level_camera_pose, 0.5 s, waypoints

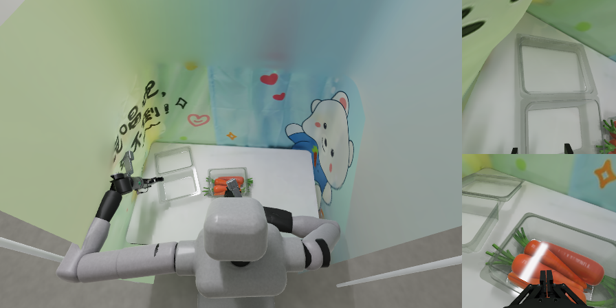R -16 1168 475, -39 53 75, 89 0 46, 0. L -383 1126 488, 25 88 40, 90 -36 24, 68. Camera 1259, 0 86 50, 100 0 0
R496792369461553575589500546000 L404782372525588540590464524068

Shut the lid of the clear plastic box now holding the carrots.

R496773369461553575589500546068 L404782372525588540590464524069
